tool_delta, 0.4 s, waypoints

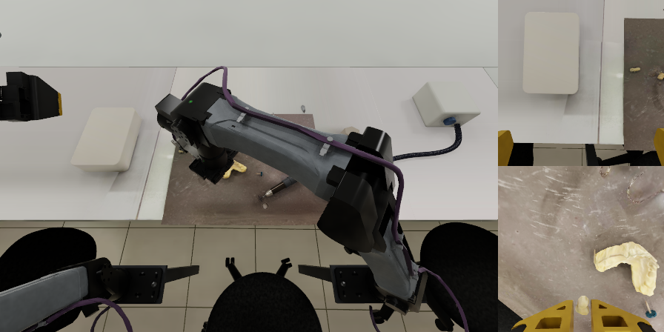R -78 476 204, -2 100 2, 58 0 81, 7. L -361 246 219, -1 88 48, 100 0 3, 93. Camera 555, 0 91 42, 100 0 0

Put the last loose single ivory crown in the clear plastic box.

R509626509497508495493 L500500500
